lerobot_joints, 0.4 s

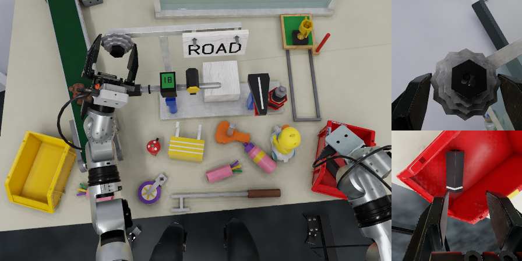R joints -54 -87 44 -2 18 71 65, 261 -338 96, 19 -13 -97, 58 -79 22, 38. L joints -60 23 7 42 8 -31 -12, 467 157 285, 80 -31 51, -1 -87 -50, 62. Camera 138 14 821, 28 0 -96, -2 -100 0
{"right_j1.pos": -54.0, "right_j2.pos": -87.5, "right_j3.pos": 44.3, "right_j4.pos": -1.9, "right_j5.pos": 17.7, "right_j6.pos": 70.9, "right_j7.pos": 64.5, "right_grip.pos": 46, "left_j1.pos": -60.0, "left_j2.pos": 23.2, "left_j3.pos": 7.4, "left_j4.pos": 42.0, "left_j5.pos": 8.1, "left_j6.pos": -31.0, "left_j7.pos": -12.5, "left_grip.pos": 76}

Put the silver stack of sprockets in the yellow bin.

{"right_j1.pos": -54.0, "right_j2.pos": -87.5, "right_j3.pos": 44.3, "right_j4.pos": -1.9, "right_j5.pos": 17.7, "right_j6.pos": 70.9, "right_j7.pos": 64.5, "right_grip.pos": 47, "left_j1.pos": -51.2, "left_j2.pos": 22.8, "left_j3.pos": 8.0, "left_j4.pos": 22.1, "left_j5.pos": 6.0, "left_j6.pos": -19.6, "left_j7.pos": -14.3, "left_grip.pos": 63}
